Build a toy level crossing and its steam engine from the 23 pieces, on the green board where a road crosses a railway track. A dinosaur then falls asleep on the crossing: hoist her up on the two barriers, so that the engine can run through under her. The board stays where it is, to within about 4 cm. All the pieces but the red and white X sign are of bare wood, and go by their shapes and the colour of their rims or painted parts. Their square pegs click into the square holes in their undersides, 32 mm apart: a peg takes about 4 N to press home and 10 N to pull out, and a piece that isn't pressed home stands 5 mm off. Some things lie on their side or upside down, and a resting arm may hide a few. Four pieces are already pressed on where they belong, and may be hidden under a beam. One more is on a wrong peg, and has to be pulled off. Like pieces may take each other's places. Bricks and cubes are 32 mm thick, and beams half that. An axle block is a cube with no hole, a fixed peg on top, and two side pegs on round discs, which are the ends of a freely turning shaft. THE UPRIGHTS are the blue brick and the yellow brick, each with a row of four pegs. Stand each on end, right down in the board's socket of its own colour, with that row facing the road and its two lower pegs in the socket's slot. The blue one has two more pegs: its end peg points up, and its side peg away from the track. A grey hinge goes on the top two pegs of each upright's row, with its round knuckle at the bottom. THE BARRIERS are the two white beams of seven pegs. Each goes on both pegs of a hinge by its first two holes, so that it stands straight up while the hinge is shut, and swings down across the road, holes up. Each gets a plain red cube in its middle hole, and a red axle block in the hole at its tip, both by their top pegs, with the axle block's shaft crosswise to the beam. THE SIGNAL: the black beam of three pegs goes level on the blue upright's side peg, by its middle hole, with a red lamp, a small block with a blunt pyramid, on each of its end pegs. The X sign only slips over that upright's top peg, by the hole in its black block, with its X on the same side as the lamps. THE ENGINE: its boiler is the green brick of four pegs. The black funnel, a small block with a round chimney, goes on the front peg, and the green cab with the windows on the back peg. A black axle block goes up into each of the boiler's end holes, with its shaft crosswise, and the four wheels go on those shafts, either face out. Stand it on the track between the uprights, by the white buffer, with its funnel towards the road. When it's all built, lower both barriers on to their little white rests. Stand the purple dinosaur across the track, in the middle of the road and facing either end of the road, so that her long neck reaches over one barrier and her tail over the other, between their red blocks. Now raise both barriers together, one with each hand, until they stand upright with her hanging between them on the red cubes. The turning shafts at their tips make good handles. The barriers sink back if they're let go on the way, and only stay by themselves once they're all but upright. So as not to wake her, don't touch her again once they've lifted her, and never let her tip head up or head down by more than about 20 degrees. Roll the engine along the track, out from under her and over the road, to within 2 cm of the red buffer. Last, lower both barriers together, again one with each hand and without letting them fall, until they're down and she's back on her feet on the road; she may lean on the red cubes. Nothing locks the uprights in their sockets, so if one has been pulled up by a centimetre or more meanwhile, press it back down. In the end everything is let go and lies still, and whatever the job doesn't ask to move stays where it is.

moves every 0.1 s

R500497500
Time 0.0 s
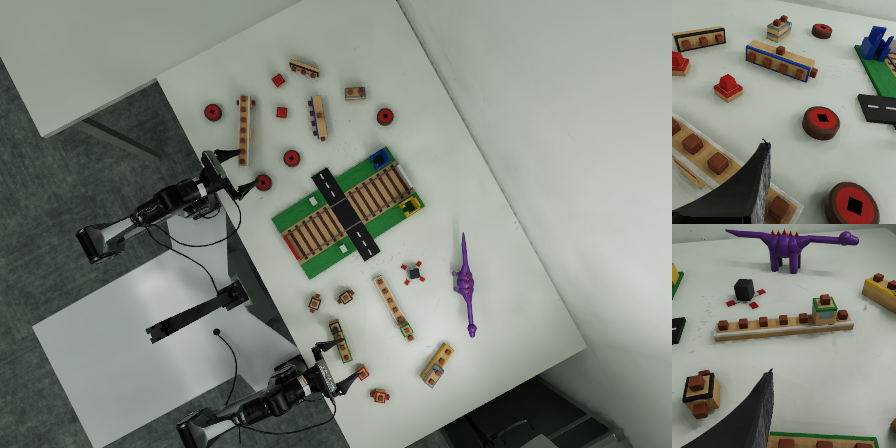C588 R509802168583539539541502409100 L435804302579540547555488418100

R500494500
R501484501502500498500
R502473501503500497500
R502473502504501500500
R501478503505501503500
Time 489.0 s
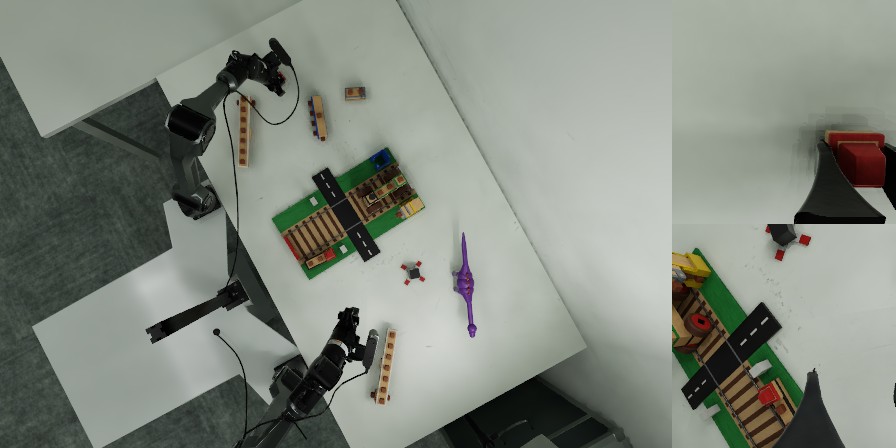C588 R512786198532587537488543410048 L453827375528593522561500420031

L518460485498501501490
L525466476497501502490
L527475471497501502490
L527481469498501502490
L526485468498500502490
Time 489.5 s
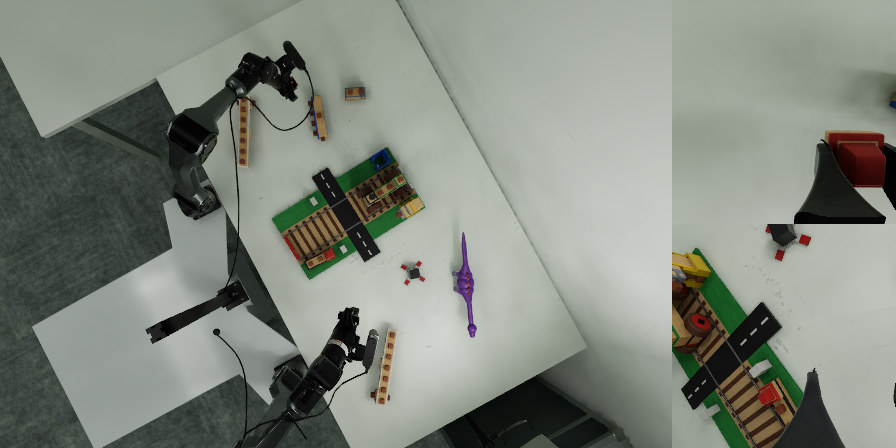C588 R512786198532587537488543410048 L465817366527595518558499419031

L524486467498500503490
L524487467499500503490
L522489466
L521490465
L520491464499499502490
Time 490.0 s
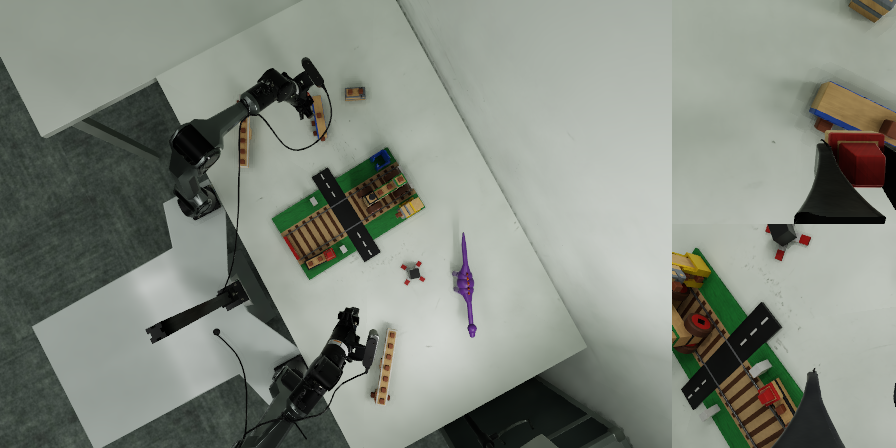C588 R512786198532587537488543410048 L477812352526595517557499418031

L518493461499499503490
L516494460499499503490
L515494461500499503490
L513495461501499503490
L511496460501499503490
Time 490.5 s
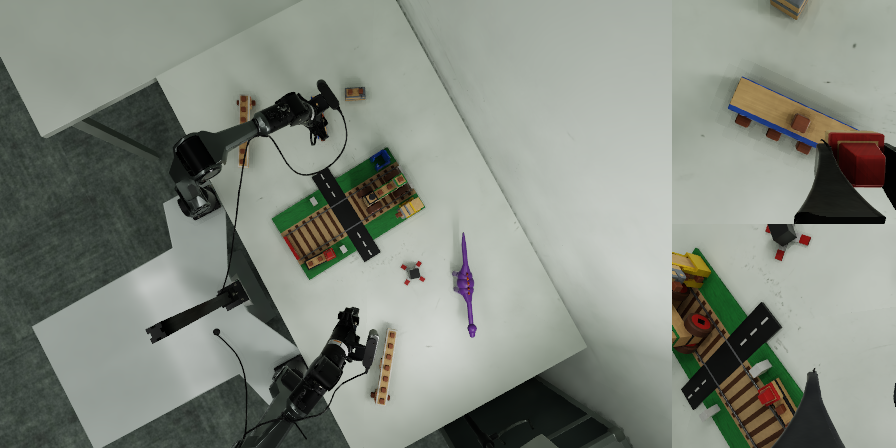C588 R512786198532587537488543410048 L486810336524596517557500418031

L510496460
L509496460
L507496459502499501490
L506497459
L505497459
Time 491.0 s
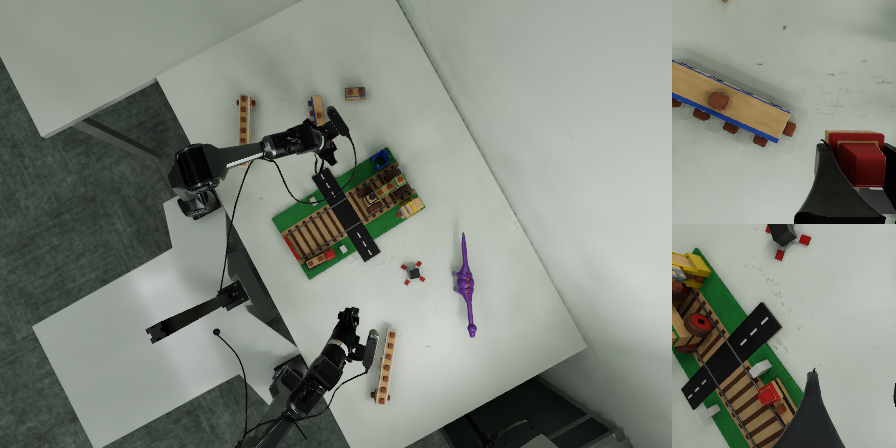C588 R512786198532587537488543410048 L492809318524595518556501417031

L506497460502499500490
L504497460503498499490
L502497460503498499490
L501497460503499498490
L501497460503499498490
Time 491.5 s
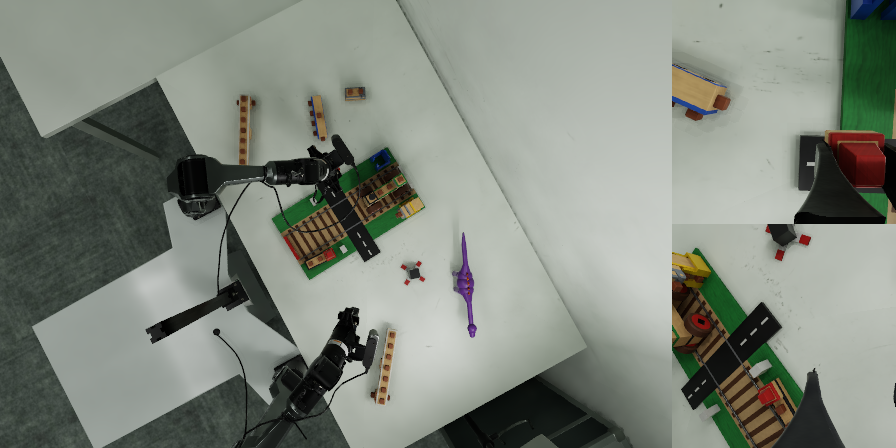C588 R512786198532587537488543410048 L496808300526594520556503417031

L500497475
L499497475502499498490
L497498471502499497490
L496498464502499497490
L496498460502500496490
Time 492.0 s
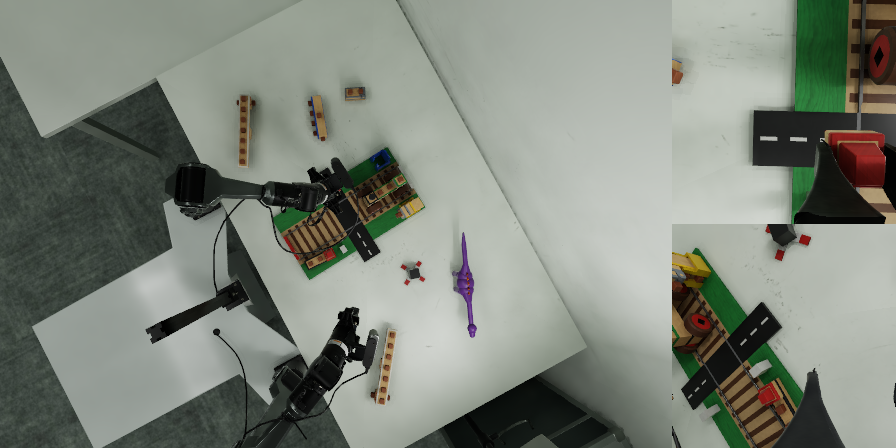C588 R512786198532587537488543410048 L496808285529593522556502417031

L496498460502500495490
L495498460502500494490
L494498460501500494490
L493498461500501493490
L492499461500501493490
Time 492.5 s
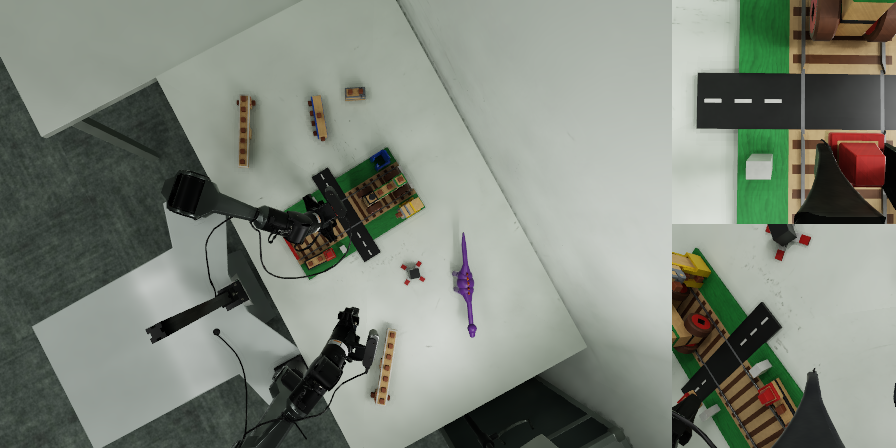C588 R512786198532587537488543410048 L494808267535591522554500416031

L491500461499501493490
L490501461499501493490
L489501461499502492490
L487503462498502492490
L485504463498502492490
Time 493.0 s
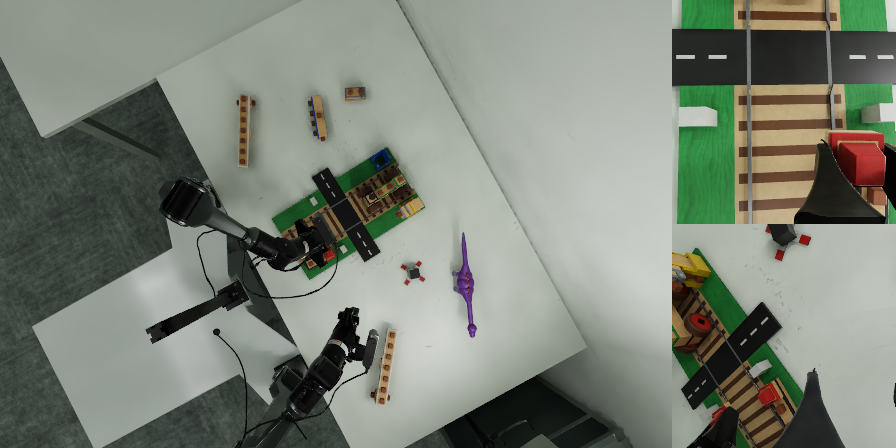C588 R512786198532587537488543410048 L489810249543588519551493414031

L484505463497502493490
L484507467497503494490
L485509472497503495490
L487510478497502495490
L490509483498502496490
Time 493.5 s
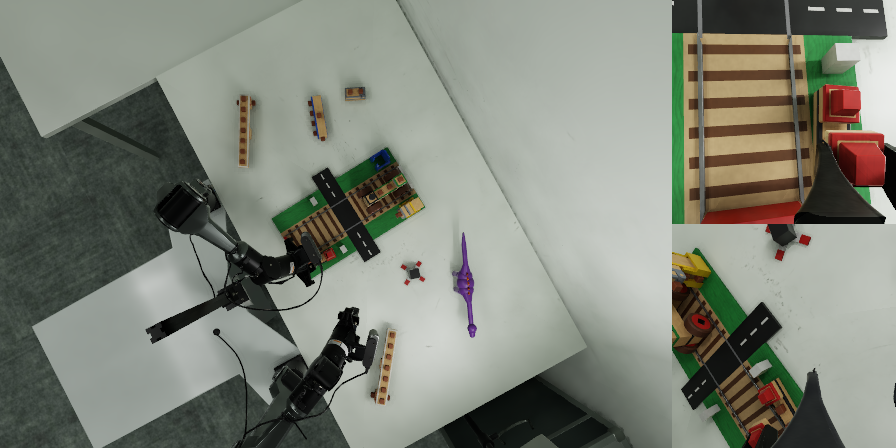C588 R512786198532587537488543410048 L483813236550586513547485413031

L493507490499501497490
L495509494
L495511497501501499490
L496512498
L496512499501502500490
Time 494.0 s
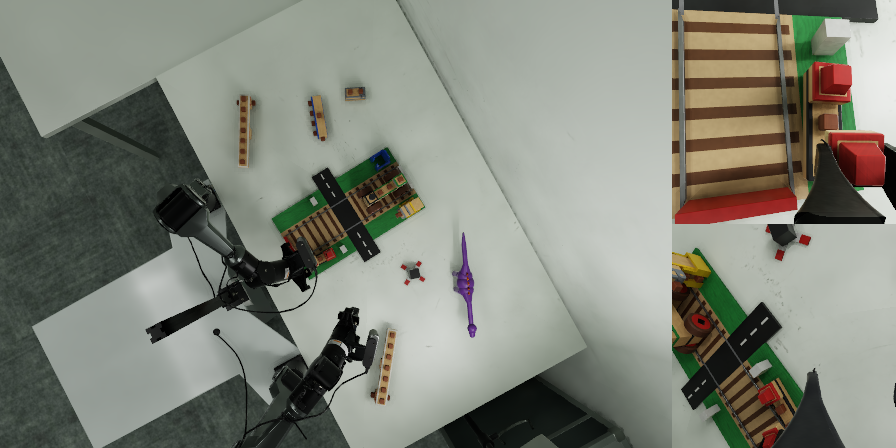C588 R512786198532587537488543410048 L481815232552585511546483413031

L496511499
L496511500
L496511499
L497509501
L498507502
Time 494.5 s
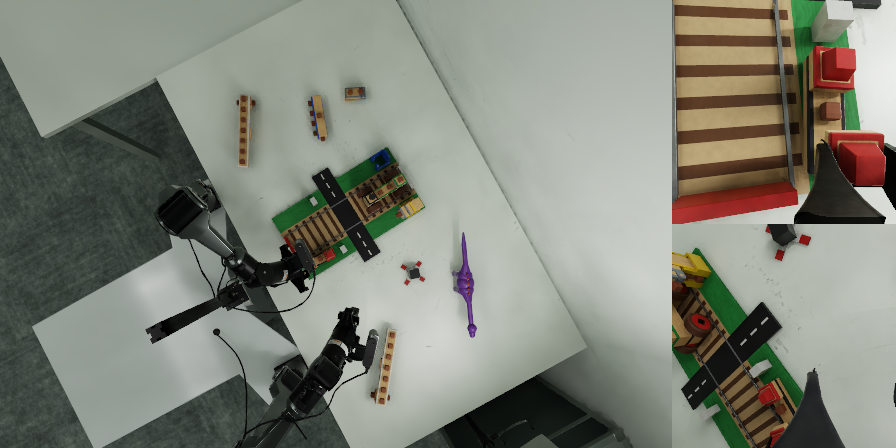C588 R512786198532587537488543410048 L480818231552585510545482413031

L499505503
L499504503
L499504503
L499504503
L500503503
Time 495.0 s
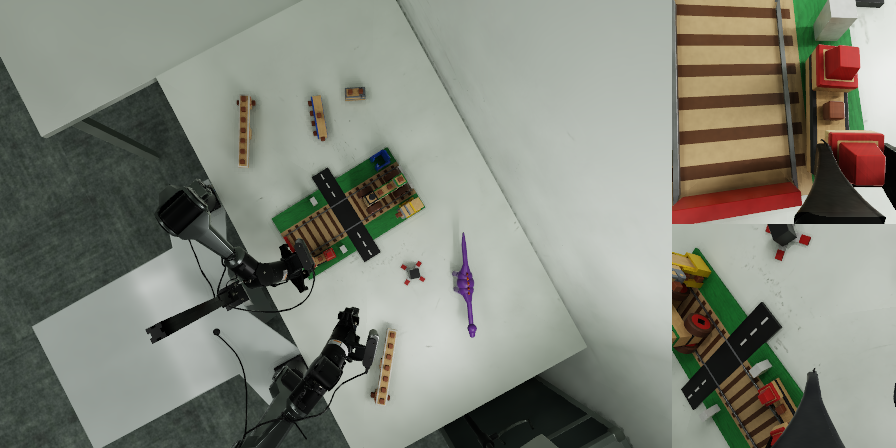C588 R512786198532587537488543410048 L479819232552585510545483412031

L500502502
hold
hold
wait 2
L498502500499501500490
L495504501
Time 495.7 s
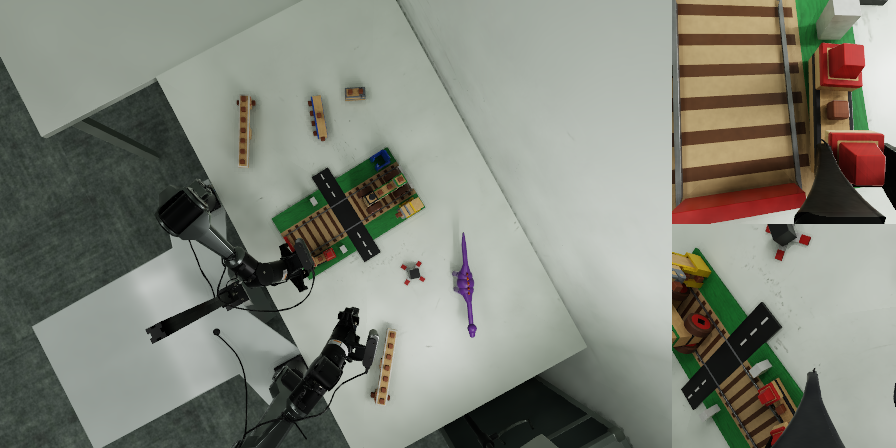C588 R512786198532587537488543410048 L479820232552585510544484412031

L495503501
L498500500
L501500499
L502502500
L502503500
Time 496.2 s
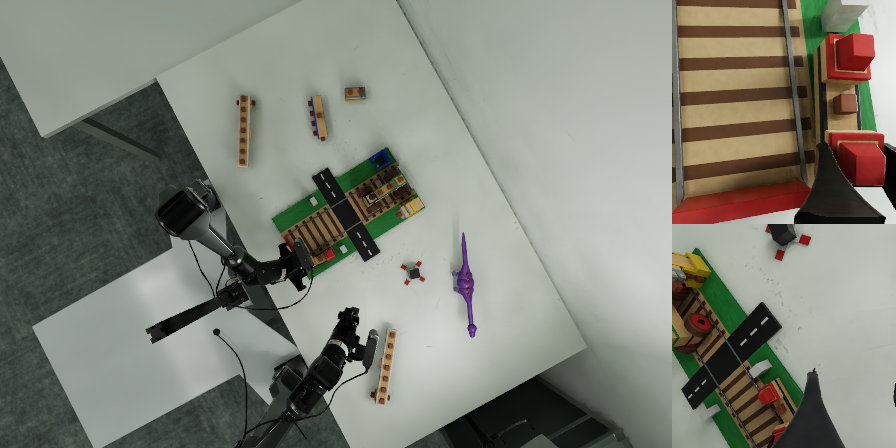C588 R512786198532587537488543410048 L478821232552585510544483412031

L502504501
L501503501
L501502501
L502502500
L503502500
L503502499
L504502499
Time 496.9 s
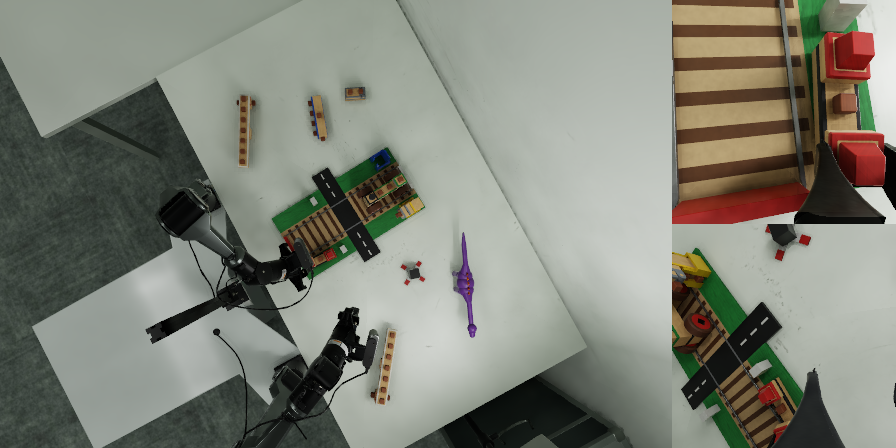C588 R512786198532587537488543410048 L478822232553584509543482412031

L505502499
L506502499
L505502499
L503502500
L502502501501499503490
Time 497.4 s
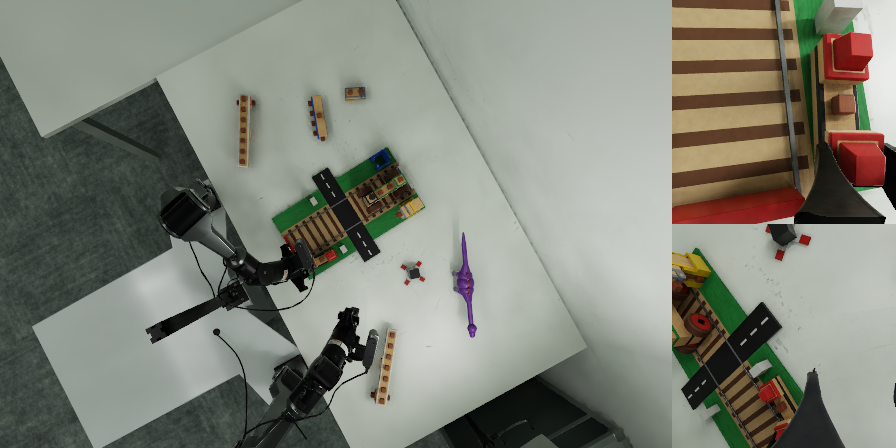C588 R512786198532587537488543410048 L480822231553584509543482412031

L502502502502499504490
L501502503502499505490
L499500502502499505490
L499501502502499506490
L499500502502499506490
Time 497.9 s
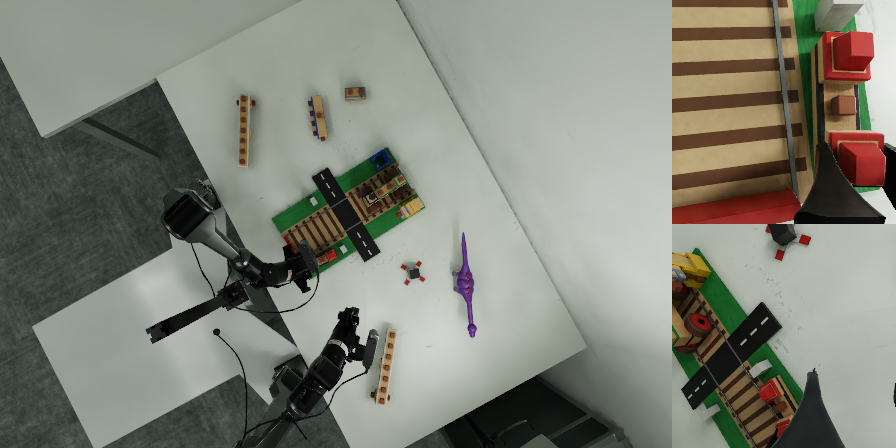C588 R512786198532587537488543410048 L480822231548587510544486411031

L499500502502499506490
L498500502503499506490
L498500502503499506490
L498500502503499506490
L498500502502499506490
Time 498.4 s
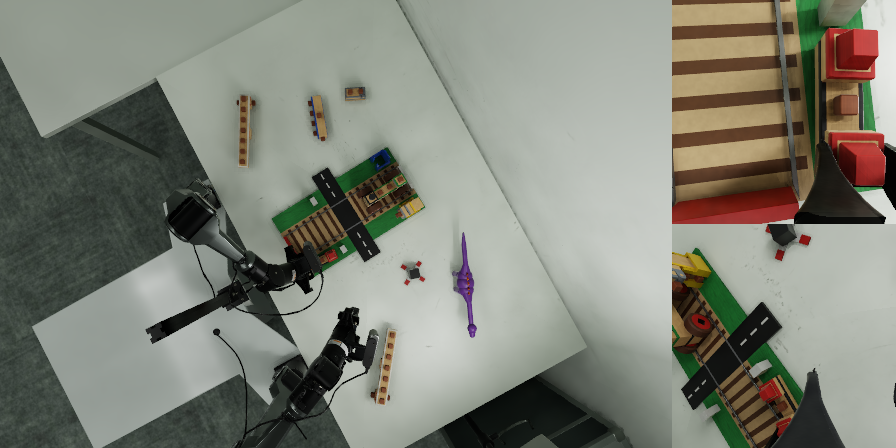C588 R512786198532587537488543410048 L481823231542590512545491411031

L498500502502499506490
L498500502502499507490
L497500503503499507490
L497500503503499507490
L497500502503499507490
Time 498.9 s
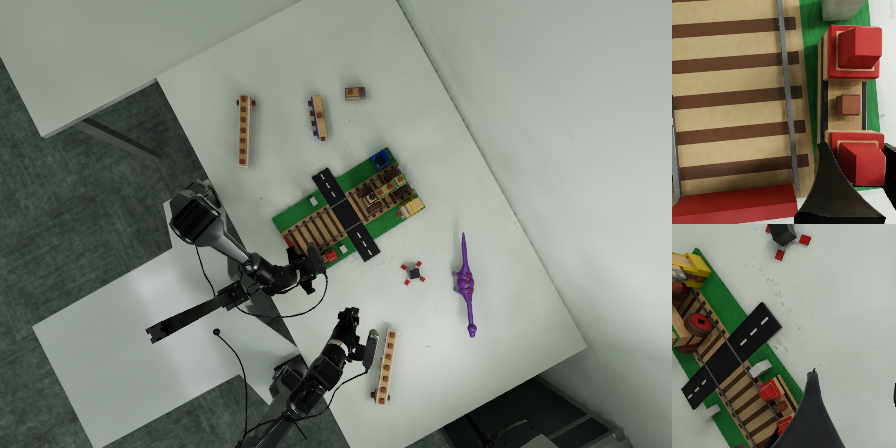C588 R512786198532587537488543410048 L481823231535593514545497411031

L497500502502499505490
L497500503502499504490
L497500502
L497500502
L497500503
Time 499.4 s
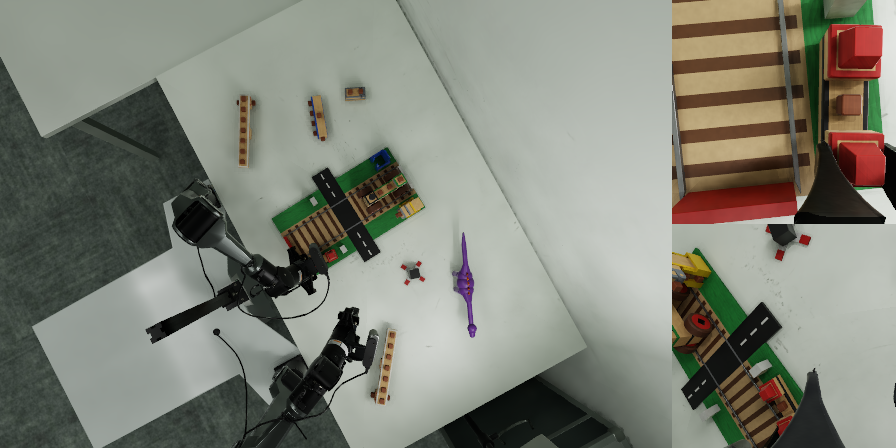C588 R512786198532587537488543410048 L481823231532594516545499411031

L498500503
L498500503
L498500502
L499500502
hold
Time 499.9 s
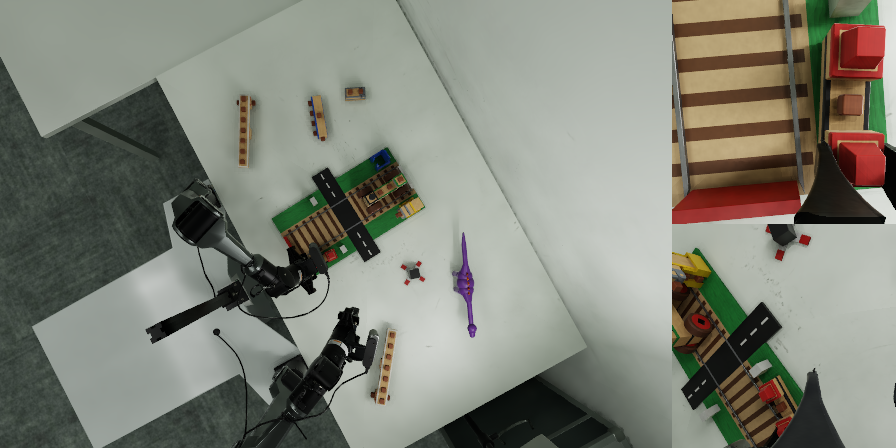C588 R512786198532587537488543410048 L480823231531594516546501411031

hold
L499503500
L498506500
L498507500
L497510500500500501490
L496513501500499502490
L496513501
L496513501
L496512501
L496512502
L496512502
L496512502
L496512502
L496511502
L496511502
L496511503
L496511503
L496511502
L496511503
L496511503
L497506502
L498500502501500501490
L499496501
L501492500500501499490
L501492500
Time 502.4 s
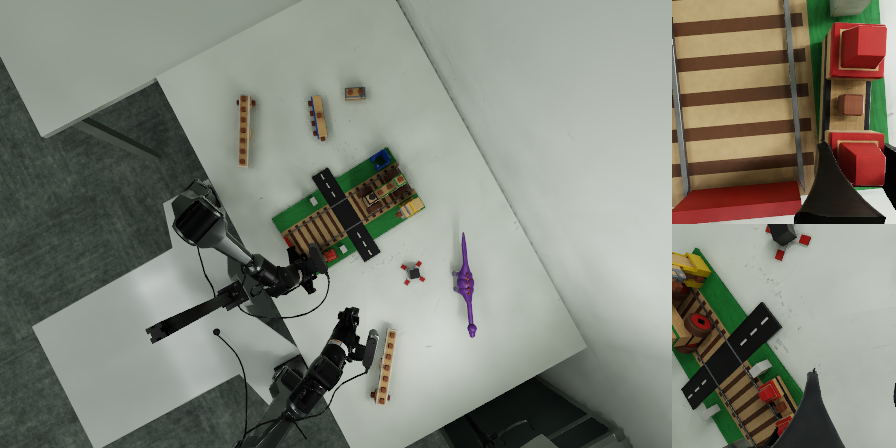C588 R512786198532587537488543410048 L480823231531594516546501411031

L501493500
L501493500
L500494500
L500494500
L501494500
L501495499
L501495498
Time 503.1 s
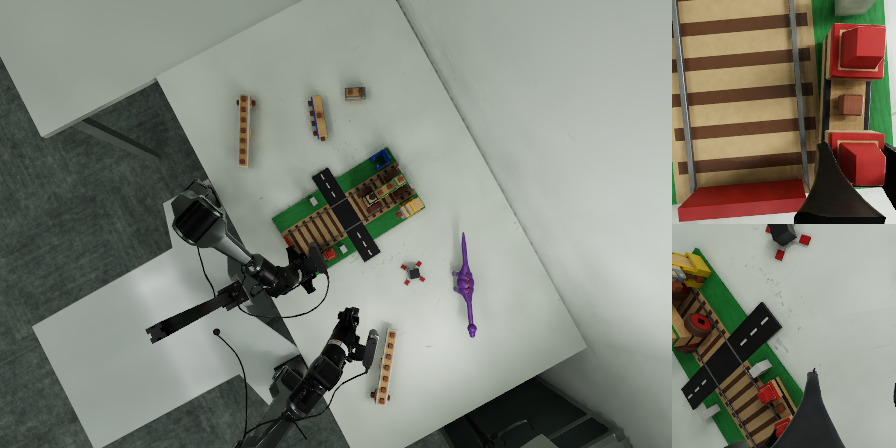C588 R512786198532587537488543410048 L480823232530594517546502411031

L502496497
L502496497
L502497498
L502498498
L502499498
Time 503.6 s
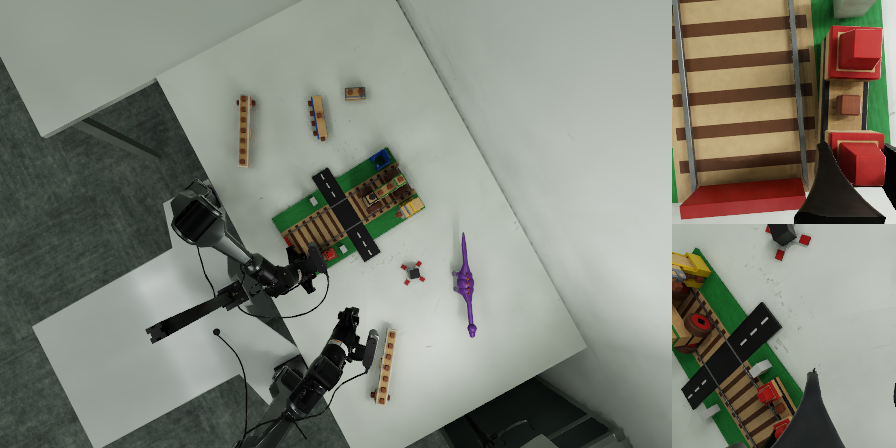C588 R512786198532587537488543410048 L480822232530594517546501411031

L502499498
L502499498
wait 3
L501503500
L501505500
L500508500
L498511501500500501490
L497514502501499502490
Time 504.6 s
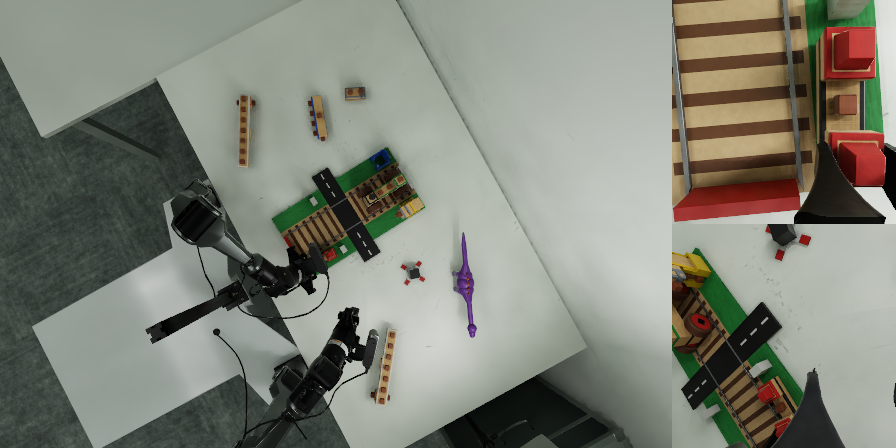C588 R512786198532587537488543410048 L480822231531594516546500411031

L495517503501499503490
L495515503502499503490
L495515503502500503490
L494517503502500503490
L494516503503500501490
L494515502504500500490
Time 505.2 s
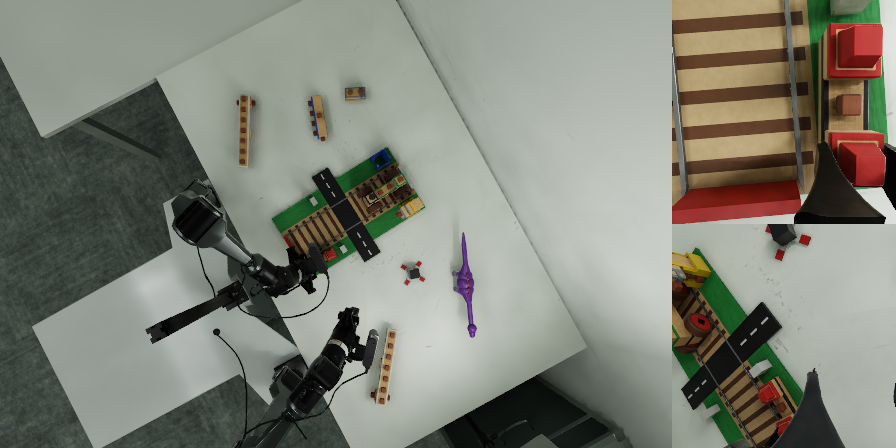C588 R512786198532587537488543410048 L480823231531594516547500412031

L494515504505500499490
L494515504505500498490
L494515505504500500490
L495515506503500503490
L495515506502500506490
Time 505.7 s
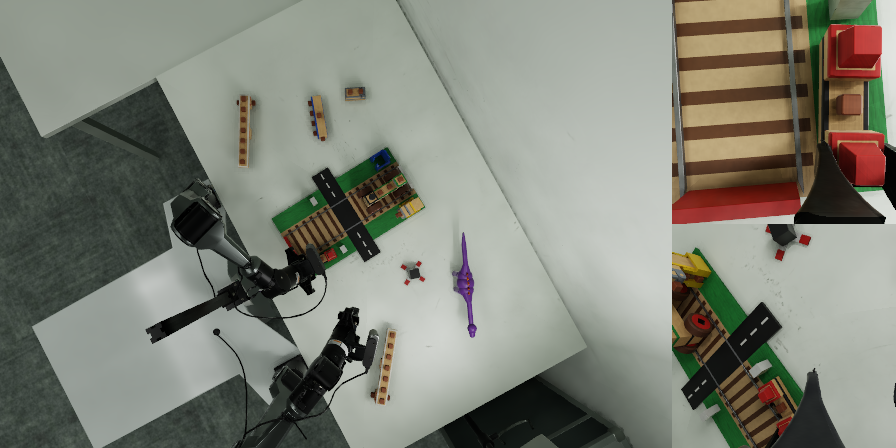C588 R512786198532587537488543410048 L480823231535592518547500412031

L494515505501500507490
L495515505500500508490
L495514505500500509490
L495514505500500509490
L495514505500500509490
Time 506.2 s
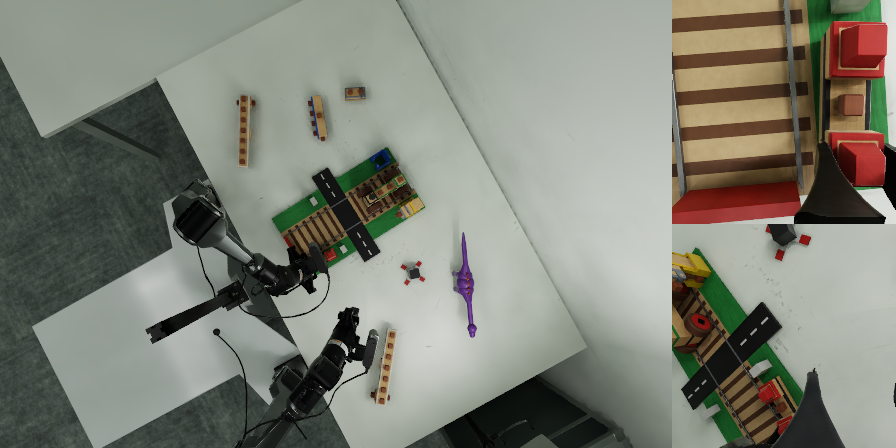C588 R512786198532587537488543410048 L480824231529594515546499411031

L495513503500500508490
L495513502500500507490
L495513502502500504490
L495513502503500501490
L494513503504500500490
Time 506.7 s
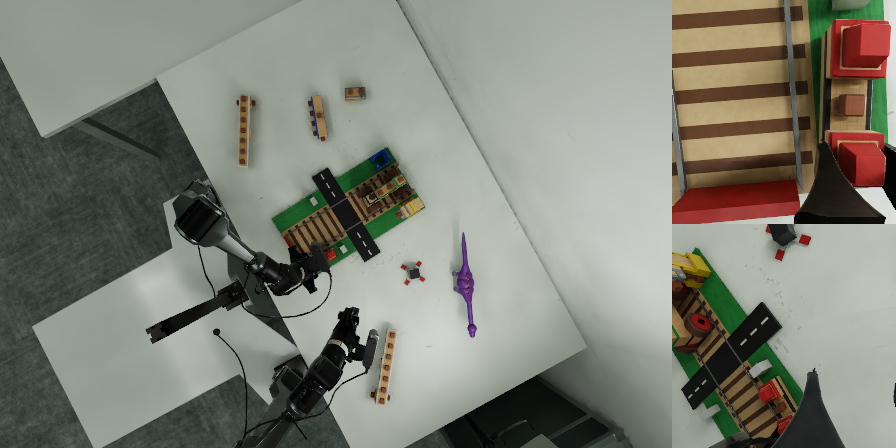C588 R512786198532587537488543410048 L480824231527595513547499412031

L494514504505500499490
L494513504505500499490
L494513504504500501490
L494513504503500502490
L494513504503500503490
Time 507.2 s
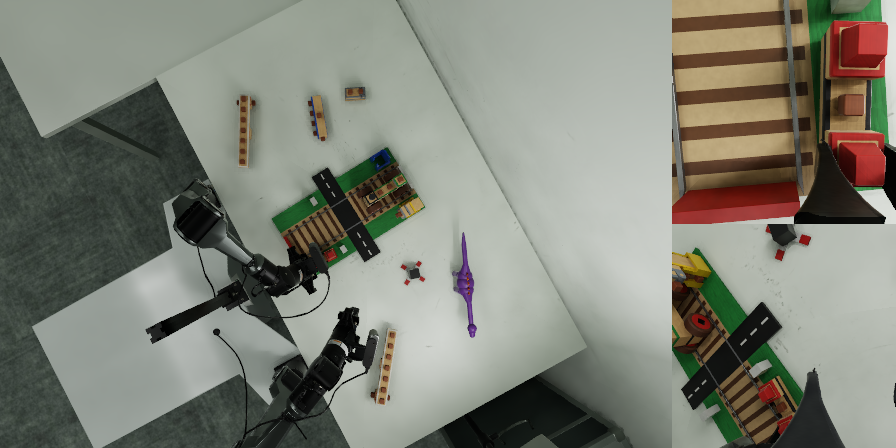C588 R512786198532587537488543410048 L480824231530594516547500412031

L494513504503500503490
L494512504502500502490
L495510504
L495510504
L495510503502500503490
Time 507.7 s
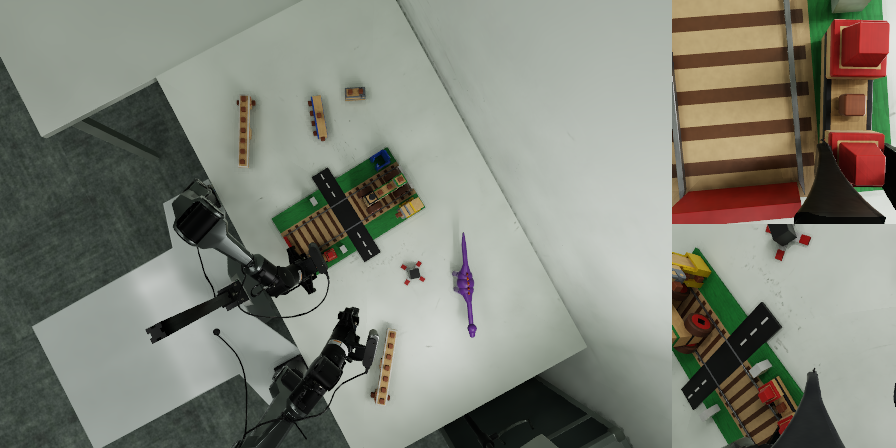C588 R512786198532587537488543410048 L480824231531594516546500411031

L495510503502500503490
L495510503502500503490
L495510504502500503490
L495510504502500503490
L495510504502500503490
L495510504502500503490
L495510504502500503490
L496504503
L497498502501500502490
L499493502501500501490
L501488500500501499490
L501489500
L501489500
L501490500
L501490500
L501489500
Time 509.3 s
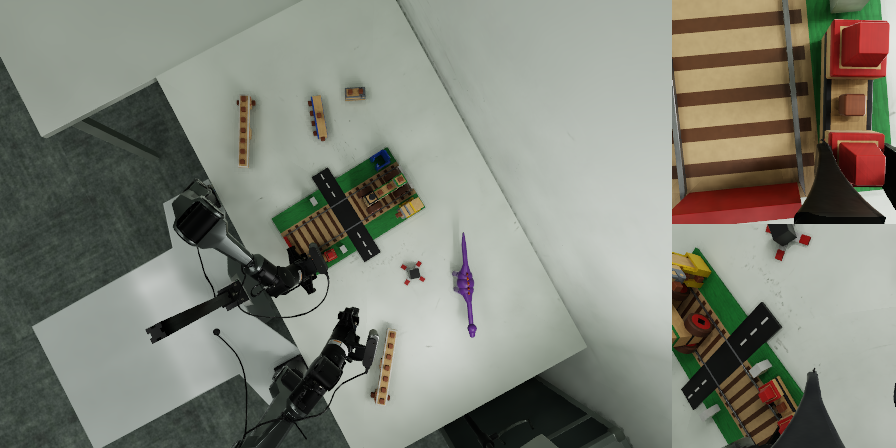C588 R512786198532587537488543410048 L480824231531594516545500411031

L500489500
L501490500
L502491499
L504492497
L503494497
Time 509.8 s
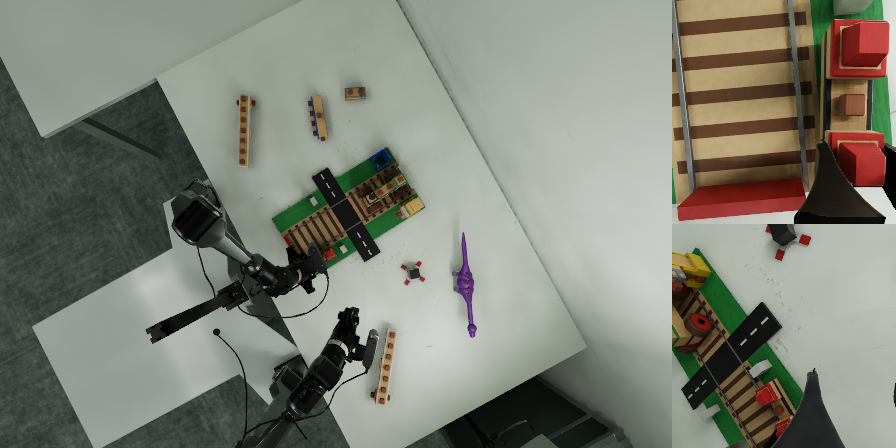C588 R512786198532587537488543410048 L480822232530594517546501411031

L502497498
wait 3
L501502499
L501505499
L501507499
L500510499
L500510500
L500509500
L499508500500500500518
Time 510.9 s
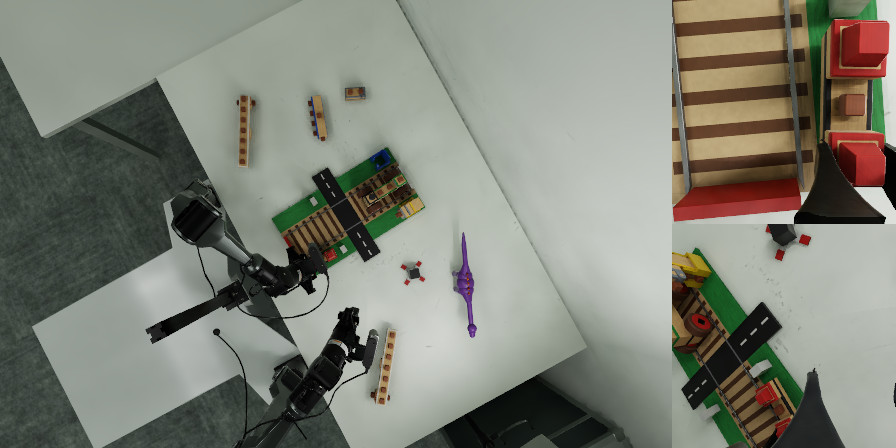C588 R512786198532587537488543410048 L480822231531594516546500411031

L499508500500500501518
L499508500501500501515
L499508501
L499507501
L500505501
